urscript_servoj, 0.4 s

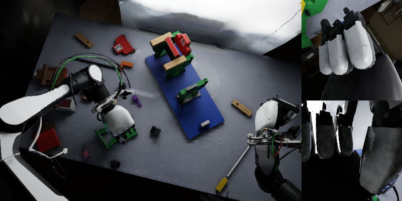R joints -30 -31 28 78 45 155, 404 -340 233, 20 -63 -75, -91 -40 9, 24, tips 44 99 70, 47 48 76, 26 78 11, 41 75 -2, 54 74 -18. L joints 40 -64 83 108 -91 24, 276 205 46, -40 33 -86, -64 -77 0, 83, tips 34 -124 78, 36 -15 82, 23 -72 15, 36 -75 1, 52 -72 -12. Camera 174 47 985, 24 6 -97, 25 -97 0
servoj([-0.5174, -0.5420, 0.4924, 1.3638, 0.7789, 2.7054]) # right
rq_move(190) # right
set_thumb([0.044, 0.099, 0.070]) # right
set_index([0.047, 0.048, 0.076]) # right
set_middle([0.026, 0.078, 0.011]) # right
set_ring([0.041, 0.075, -0.002]) # right
set_little([0.054, 0.074, -0.018]) # right
servoj([0.6905, -1.1173, 1.4533, 1.8866, -1.5847, 0.4223]) # left
rq_move(31) # left
set_thumb([0.034, -0.124, 0.078]) # left
set_index([0.036, -0.015, 0.082]) # left
set_middle([0.023, -0.072, 0.015]) # left
set_ring([0.036, -0.075, 0.001]) # left
set_little([0.052, -0.072, -0.012]) # left

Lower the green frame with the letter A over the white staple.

rq_move(174) # right
set_index([0.047, 0.049, 0.075]) # right
servoj([0.7881, -1.0741, 1.3899, 1.8436, -1.5322, 0.5106]) # left
rq_move(36) # left
set_index([0.036, -0.014, 0.082]) # left
